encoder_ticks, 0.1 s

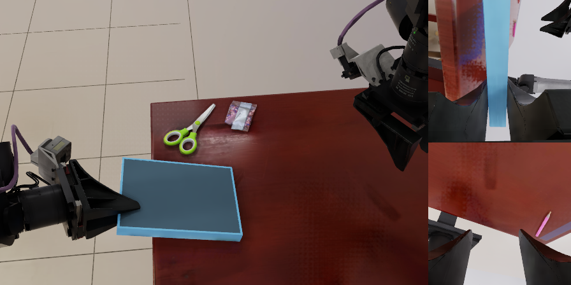R joints -3 100 85 -77 0 -34, 276 -294 126, -5 1 -100, 52 -86 -3, 54. L joints 6 97 26 20 68 -44, 259 122 61, 34 -90 -29, 14 -25 96, 17. Camera -85 27 653, 61 -6 -79, -10 -100 0
2013,3188,3011,1168,2043,1658,54,2121,3151,2345,2278,2823,1551,17

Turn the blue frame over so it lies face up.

2002,3163,3011,1166,2050,1658,54,2114,3010,2377,2192,2821,1566,0
